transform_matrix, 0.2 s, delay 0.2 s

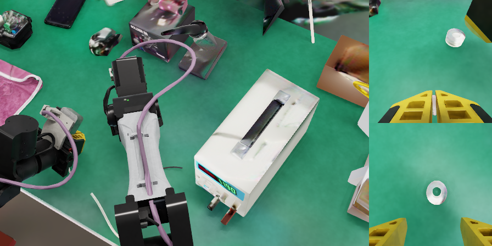R 418 132 83, 34 33 -88, 70 -71 0, 52. L 321 215 72, 82 -11 -56, -14 -99 0, 3. Camera 45 -201 947, 42 23 -88, 49 -87 0
right matrix: 0.625 0.703 0.338 0.418 0.619 -0.711 0.333 0.132 0.475 0.001 -0.880 0.083; gripper: 0.052
left matrix: 0.551 -0.139 0.823 0.321 -0.080 -0.990 -0.114 0.215 0.831 -0.003 -0.557 0.072; gripper: 0.003

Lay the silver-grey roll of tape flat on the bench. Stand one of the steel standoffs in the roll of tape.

right matrix: 0.740 0.534 0.409 0.356 0.467 -0.846 0.259 -0.007 0.484 -0.001 -0.875 0.232
left matrix: 0.209 -0.131 0.969 0.360 -0.035 -0.991 -0.126 0.188 0.977 -0.007 -0.211 0.106; gripper: 0.000
